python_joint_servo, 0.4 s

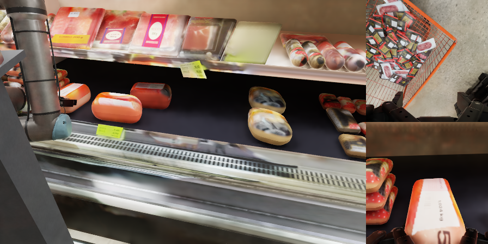R joints 3 12 99 -258 -116 195, 42 -782 40, -40 -78 -49, -89 45 0, 71. L joints 72 -126 111 -102 -81 -16, 379 312 796, 47 1 -88, 0 100 2, 87. Camera -295 124 508, -12 -82 -55, -99 14 0
right.servo_j([0.048, 0.209, 1.723, -4.508, -2.019, 3.412])
right.gripper.move(0.071)
left.servo_j([1.255, -2.192, 1.933, -1.781, -1.409, -0.272])
left.gripper.move(0.087)

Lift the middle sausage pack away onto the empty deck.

right.servo_j([0.048, 0.221, 1.710, -4.508, -2.019, 3.412])
right.gripper.move(0.088)
